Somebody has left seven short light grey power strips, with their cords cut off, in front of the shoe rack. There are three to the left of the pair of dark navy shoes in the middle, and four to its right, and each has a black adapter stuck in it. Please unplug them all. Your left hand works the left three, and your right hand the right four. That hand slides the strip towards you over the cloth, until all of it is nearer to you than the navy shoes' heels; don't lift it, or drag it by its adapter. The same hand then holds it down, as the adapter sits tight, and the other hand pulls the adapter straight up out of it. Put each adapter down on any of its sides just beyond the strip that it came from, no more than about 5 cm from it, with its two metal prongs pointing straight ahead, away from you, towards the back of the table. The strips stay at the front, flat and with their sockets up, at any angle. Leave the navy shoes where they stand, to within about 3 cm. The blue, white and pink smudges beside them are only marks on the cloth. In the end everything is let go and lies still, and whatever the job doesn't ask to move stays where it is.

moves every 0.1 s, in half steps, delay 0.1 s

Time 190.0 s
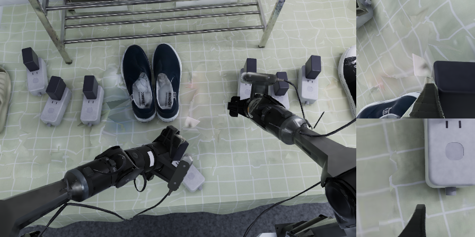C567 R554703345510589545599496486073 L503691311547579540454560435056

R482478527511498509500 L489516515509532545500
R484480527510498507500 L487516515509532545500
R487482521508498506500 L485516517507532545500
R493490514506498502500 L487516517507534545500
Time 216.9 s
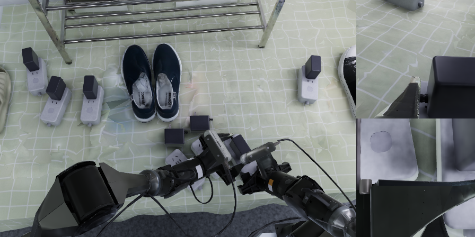C567 R551710301478588542589501545051 L544701314583532545548500412078

L494502500500500500460
L496502500500500500460
L496502498500500500460
L496498498500500500460
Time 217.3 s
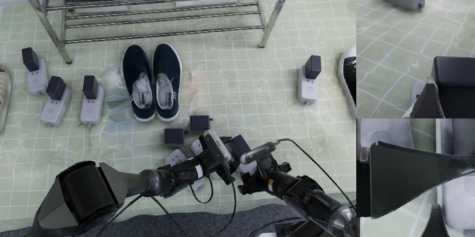C567 R551710301478588542589501545050 L544701315583532545548500412056

L496494498500500500460
L496488498
L496482498
L496480498
L496476498
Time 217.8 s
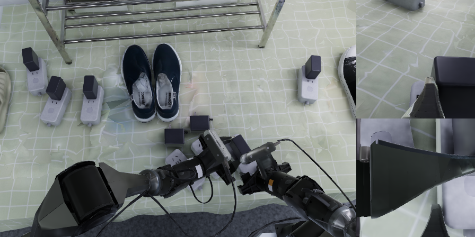C567 R551710301478588543589501545050 L544701315583532545548500412056

L496470500
L498466500
L498468500
L498470500
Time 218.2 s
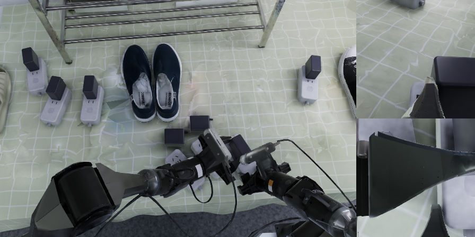C567 R551710301477587543589501545050 L544699314583534545548499412056

L498478500
L498486498
L498490498
L498490498
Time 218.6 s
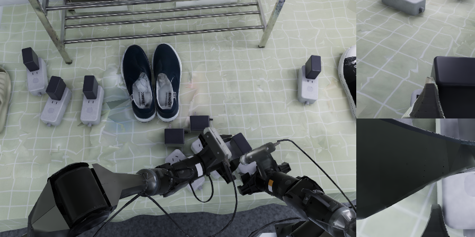C567 R551710301477587543589501545050 L544698315583532546548499413056

L498492498
L498496498
hold
hold
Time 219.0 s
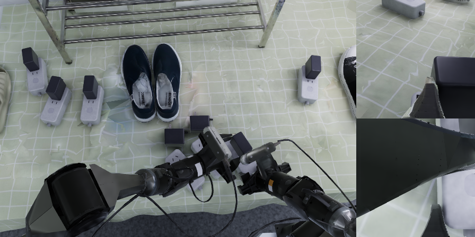C567 R551710301477587543589501545050 L544696315583532546548499412056

hold
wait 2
R500498500500500498525 L485490491500500502505
R500496498500500498525 L467480482
R503474490500500500515 L455474481509504511500
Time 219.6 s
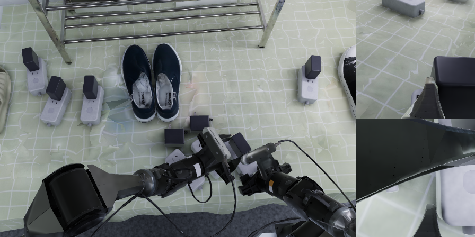C567 R553711300479589541590501544065 L542695314583533545548500412056

R499448486 L451472485519508519500
R509426490502502504500 L464478496526512530500
R514414499500506506500 L480486503526514534500
R510426505502506506500 L492496506518510527500
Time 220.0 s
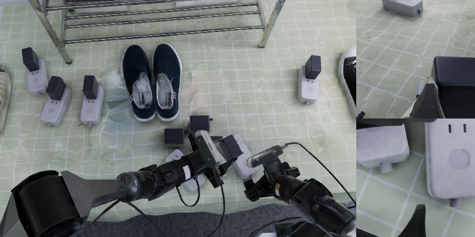C567 R556705296483590539591499542073 L535691311581537544542514411056

R516442529504510502500 L500498508517510525500
R527450556506518498500 L506494508519510523500
R530454566508518498500 L507492510519510523500
R532462574508518498500 L507492512519512523500
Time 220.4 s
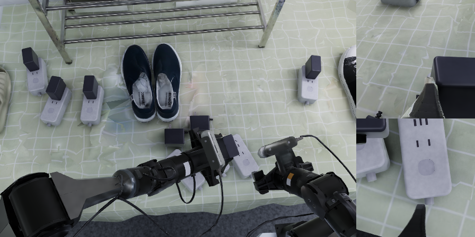C567 R562697300487591540594499533073 L534691312578546543533529410056

R537468578508518498500 L509494513519512525500
R533472576510516499500 L509494513517510523500
R535472584512514499500 L509494515519512525500
R541474591514516499500 L509496515519512525500
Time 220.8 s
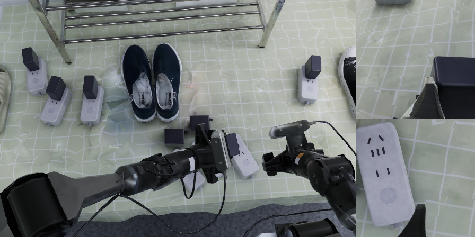C567 R568695307494592539597496524073 L535691313575552542522541411056

R539474586514514499500 L509496513515512523500
R541476589514514499500 L509500515515512525500
R545478591514516499500 L511502515512514527500
R543480587514514499500 L511506515515514525500
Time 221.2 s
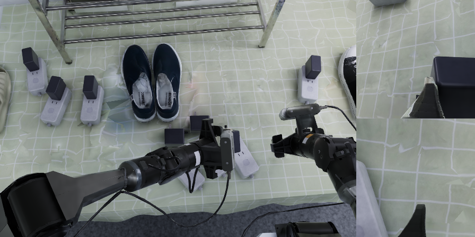C567 R576694318500592540599494513073 L536689315570558542507553415056

R547484587514514501500 L509510515512514527500
R551482589516514501500 L509512517514516529500
R547482585516514501500 L507510516512514527500
R549484587516514501500 L507510514512516527500
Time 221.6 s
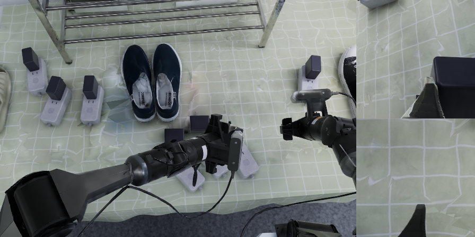C567 R584695329503592540600494504073 L538689317565565541490560420056

R553488589516516501500 L507510516510518527500
R549488585516514499500 L507510516509516525500
R551494587516516501500 L507510516510518527500
R553498589516518503500 L507510518510518529500
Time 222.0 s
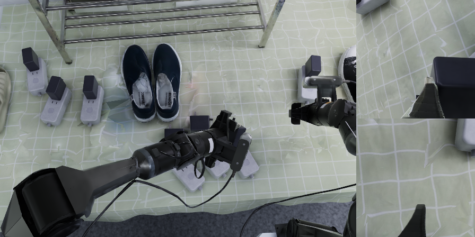C567 R592696339506591541600495496073 L539689320559570539472563428056

R543496577516516503500 L503510516509516525500
R530504566514516503500 L503510516510520527500
R522516559514516505500 L503512520512524531500
R515508549512514505500 L505512522514528535500
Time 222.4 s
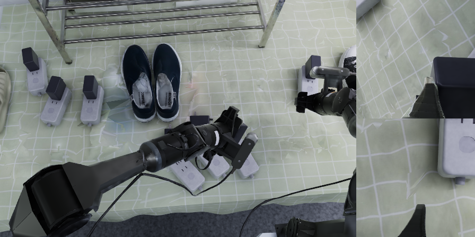C567 R597700347507591542599498488073 L540689322553576538456563436056

R512494539512508503500 L503512524516530537500
R508482533514504499500 L501512522516530539500
R506480530514504499500 L501514524514530539500
R506482528512502497500 L499514524514532539500
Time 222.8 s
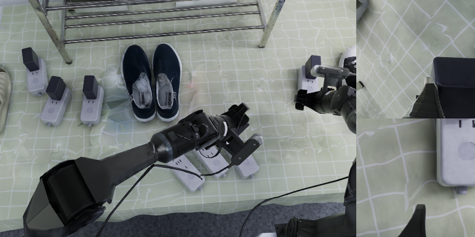C567 R598702349506591541599501484073 L540690326546581536437558449056

R506482526512502497500 L499516522514532539500
R505486522510502499500 L497518522514532539500
R501490514506500498500 L495520522514532539500
R500496508 L495524520512532539500
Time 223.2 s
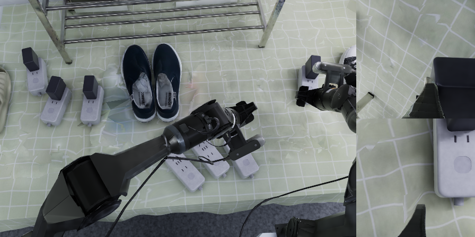C567 R599701351508589545598500483073 L541690330535586536418547468056

L495528518512534539500
L497546516512532539500
L497560514510532539500
L498550506506522528500
